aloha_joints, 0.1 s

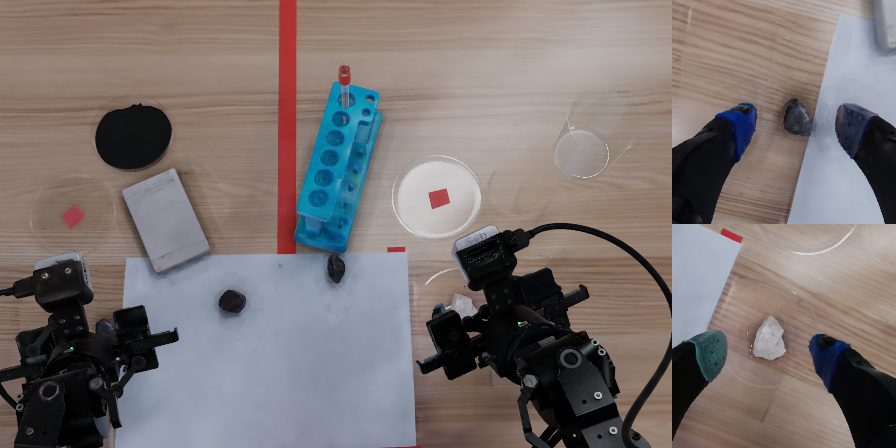R joints -21 30 -9 101 21 7 -40, 227 -164 56, 50 21 -84, 39 -92 0, 54. L joints 22 -15 6 98 -17 19 40, 218 205 30, 51 12 -85, 20 -98 -1, 51. Camera 45 -27 899, 30 -1 -95, -3 -100 0
[0.389, -0.254, 0.100, 1.714, -0.298, 0.328, 0.696, 0.55, -0.364, 0.530, -0.165, 1.766, 0.364, 0.115, -0.696, 0.58]

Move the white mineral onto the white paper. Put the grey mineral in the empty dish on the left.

[0.376, -0.246, 0.099, 1.659, -0.313, 0.304, 0.650, 0.54, -0.363, 0.459, -0.181, 1.700, 0.317, 0.044, -0.645, 0.58]
